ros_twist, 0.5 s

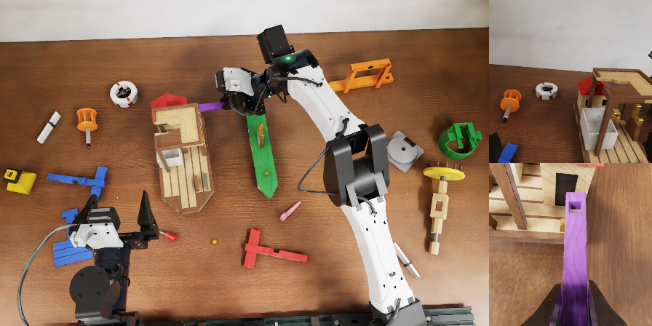R 513 50 70, 1 72 -69, 98 12 14, 16. L 246 251 196, 100 0 -8, 1 -100 9, 95. Camera 19 32 914, 37 -2 -93, -4 -100 0

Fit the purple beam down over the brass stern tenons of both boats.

right_twist: {linear: {x: 0.000, y: 0.000, z: 0.001}, angular: {x: -0.01, y: 0.00, z: 0.01}}
right_gripper: {position: 0.000}
left_twist: {linear: {x: 0.000, y: 0.000, z: 0.000}, angular: {x: 0.00, y: 0.00, z: 0.00}}
left_gripper: {position: 0.095}
